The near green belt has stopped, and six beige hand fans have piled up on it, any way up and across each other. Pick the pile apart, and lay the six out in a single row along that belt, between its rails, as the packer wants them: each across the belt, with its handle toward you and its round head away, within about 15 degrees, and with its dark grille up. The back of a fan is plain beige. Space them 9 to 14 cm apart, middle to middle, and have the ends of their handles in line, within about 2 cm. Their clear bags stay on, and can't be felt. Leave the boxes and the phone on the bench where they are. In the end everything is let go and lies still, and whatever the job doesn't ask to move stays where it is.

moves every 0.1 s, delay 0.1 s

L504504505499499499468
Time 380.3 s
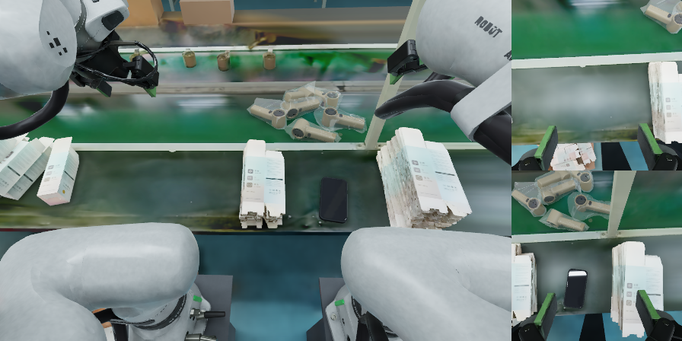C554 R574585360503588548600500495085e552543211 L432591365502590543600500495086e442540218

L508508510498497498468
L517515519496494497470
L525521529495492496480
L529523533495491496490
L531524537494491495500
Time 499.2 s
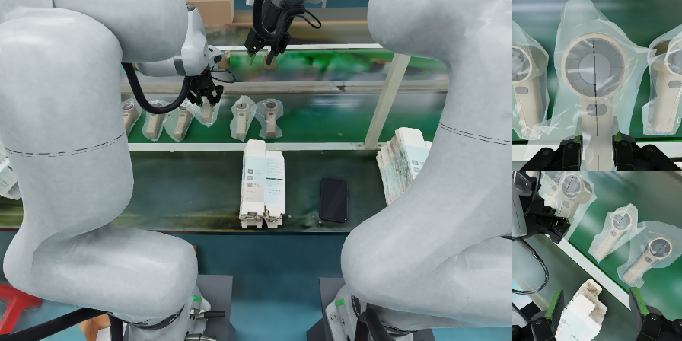C554 R498622437458590491575540553072e556538329 L452663436500600507600500496027e449535331

hold
L499498499
L499498499
L499498499
L500498498
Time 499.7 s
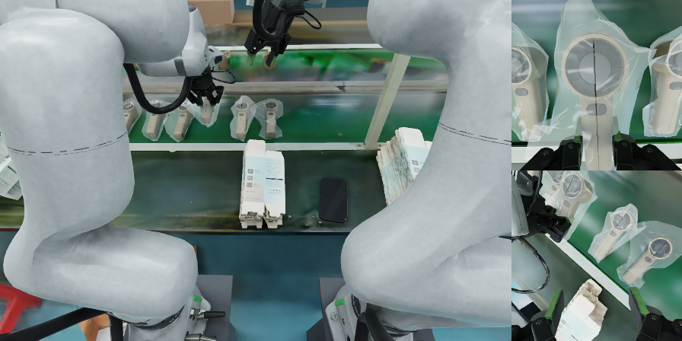C554 R498622437458590491575540553072e556538329 L452664436500600507600500496027e449536332

L500499498
L500499498
L500499498
L500499498
L500499498
L500499498
L500499498
L500499498
L500499498
L500499498
L500499498
L500500498
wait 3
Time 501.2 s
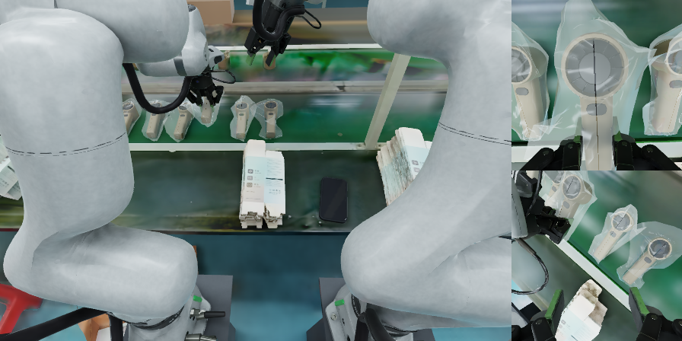C554 R498622437458590491575540553072e556538329 L452663436500600507600500495027e449536332

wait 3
L501506501
L501512501
L501522502
L501531505
L502542508
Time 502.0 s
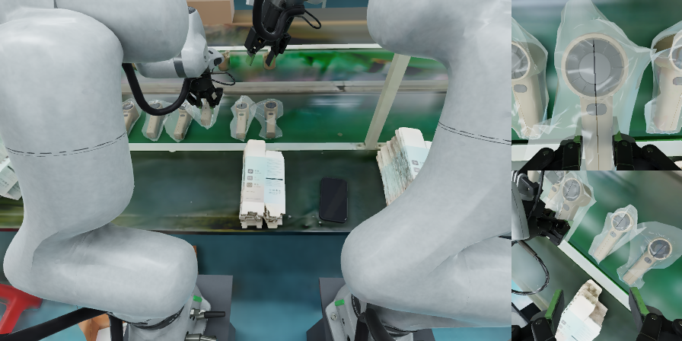C554 R498622437458590491575540553072e556538329 L452665434500600506600500495027e449536332

L502549511
L503546512
L503540513
L503529514
L503520515503499499490
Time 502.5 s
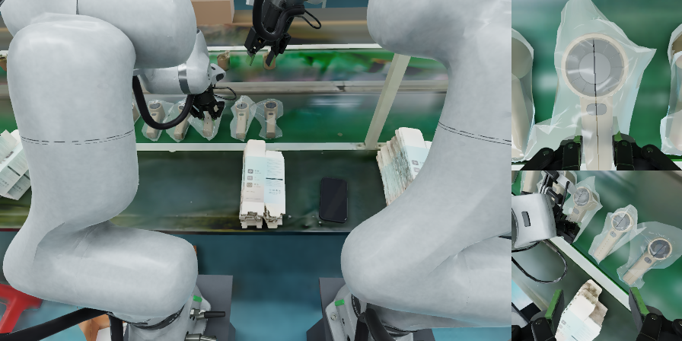C554 R498622437458590491575540553072e556538329 L451678433499600505600501495027e450541337

L503513516503499499490
L503509515503499499490
L504507515503499499524
L504507514503499499524
L503508514502499499524
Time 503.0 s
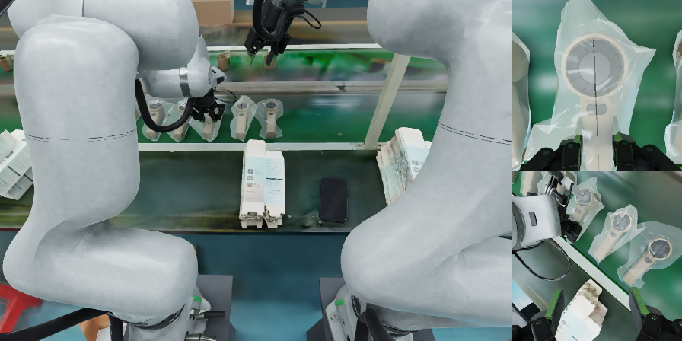C554 R498622437458590491575540553072e556538329 L451680434499600505600501495031e450543339

L503508513502499499516
L503509511501499499507
L502509507
L501507504
L500503502
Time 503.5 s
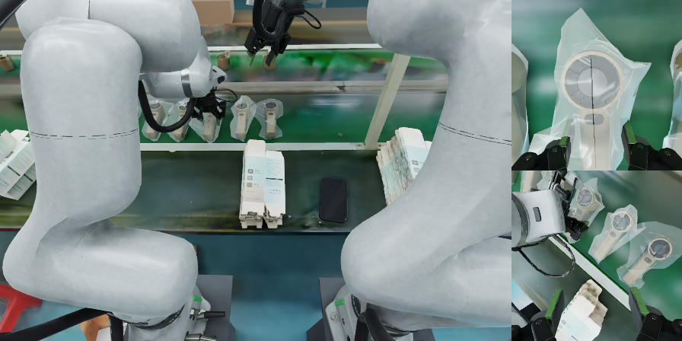C554 R498622437458590491575540553072e556538329 L452682437500600507600500496051e450544340

hold
L500497499
L500497498
L500498497
L500492497
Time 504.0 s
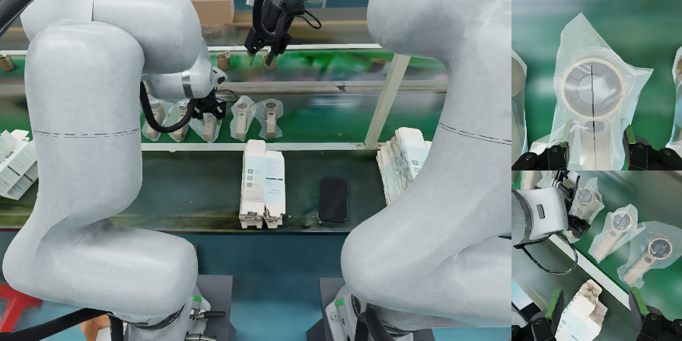C554 R498622437458590491575540553072e556538329 L452683438500600507600500496051e450545341

L500486497
L500469495
L499454492
L491440488500501500500
L482431483501501500500
L462433476502501501500
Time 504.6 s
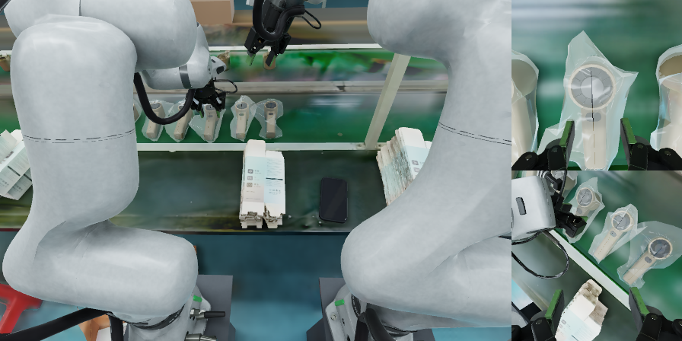C554 R498622437458590491575540553072e556538329 L452672440502599510600499496051e449541337

L447439471503500501500
L436447467504500501500
L433454466505500501500
L435457467506500501500
L439459470508501500500
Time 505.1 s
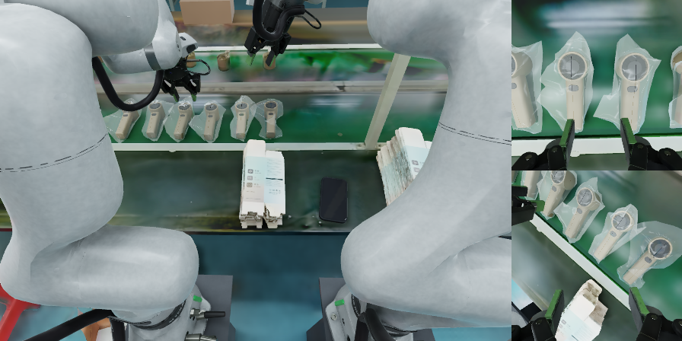C554 R498622437458590491575540553072e556538329 L432651437501598517600499496051e442529324

L443460473509501500500
L445462474509501500500
L457469477507500500500
L469477479505500500500
L485487484
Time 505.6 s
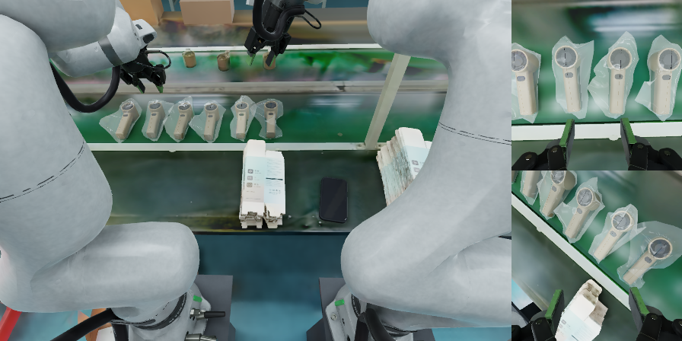C554 R498622437458590491575540553072e556538329 L410637432501596527600500496051e436523313

L496494487
L501499490
L502500491
L502500491
L502500491
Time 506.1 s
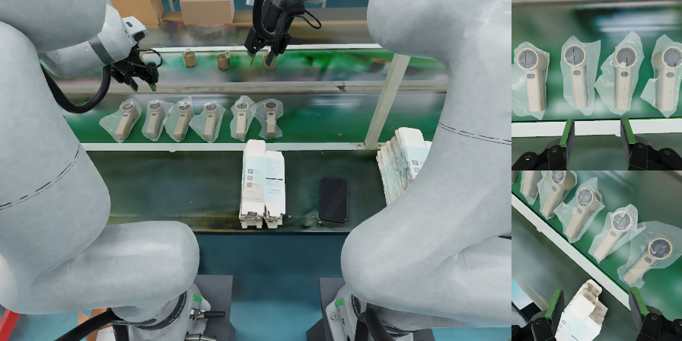C554 R498622437458590491575540553072e556538329 L407635430501596529600500496051e436522310

L502499492
L502498494
L501498496
L501499499
hold
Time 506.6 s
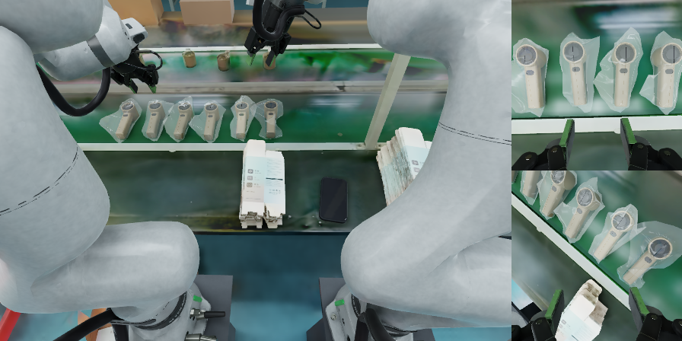C554 R498622437458590491575540553072e556538329 L408635428501596529600500496051e436521309

hold
L500501502
L499501502
L499501502
L499501502
L499501502
L499501502
L499501502
L499501502
L499501502
L499501502
L499501502
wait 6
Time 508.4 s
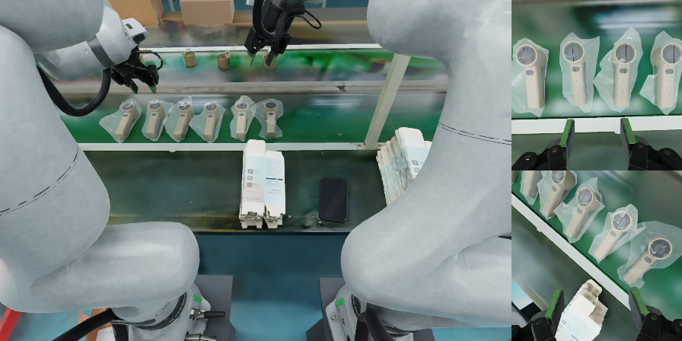C554 R498622437458590491575540553072e556538329 L408635428501596529600500496051e436521309

hold
hold
hold
hold
hold
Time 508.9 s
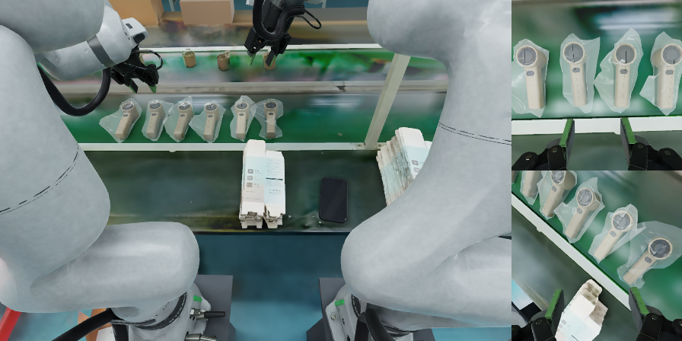C554 R498622437458590491575540553072e556538329 L407635429501596529600500496051e436521309

hold
hold
hold
hold
hold
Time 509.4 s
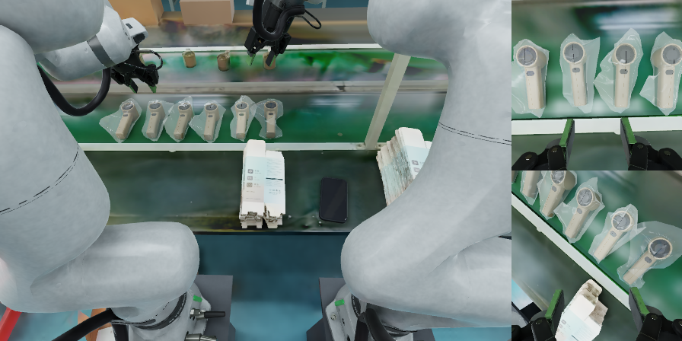C554 R498622437458590491575540553072e556538329 L407635429501596529600500496051e436521309

hold
hold
hold
hold
hold
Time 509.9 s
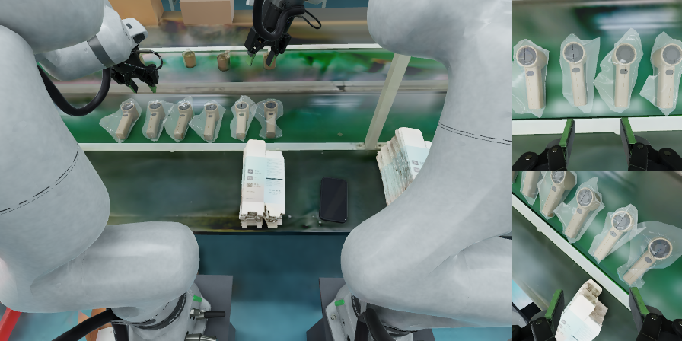C554 R498622437458590491575540553072e556538329 L407635429501596529600500496051e436521309

done
